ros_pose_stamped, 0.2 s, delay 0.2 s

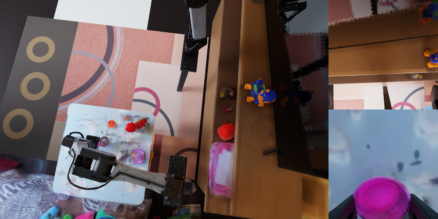R -475 -224 49, -7 1 -100, 6 100 1, 53. L 274 347 592, 46 -3 -89, -1 -100 3, 98. Camera -74 -136 1091, -2 16 -99, 99 13 0
right_pose: {position: {x: -0.4747, y: -0.2236, z: 0.0494}, orientation: {x: -0.030, y: -0.999, z: -0.005, w: 0.036}}
right_gripper: {position: 0.0528}
left_pose: {position: {x: 0.2742, y: 0.3470, z: 0.5919}, orientation: {x: 0.971, y: -0.002, z: 0.237, w: 0.016}}
left_gripper: {position: 0.0982}

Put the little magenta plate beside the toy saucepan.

right_pose: {position: {x: -0.5028, y: -0.2313, z: 0.0308}, orientation: {x: -0.005, y: -0.998, z: 0.002, w: 0.056}}
right_gripper: {position: 0.0477}
left_pose: {position: {x: 0.2743, y: 0.3470, z: 0.5919}, orientation: {x: 0.971, y: -0.003, z: 0.238, w: 0.015}}
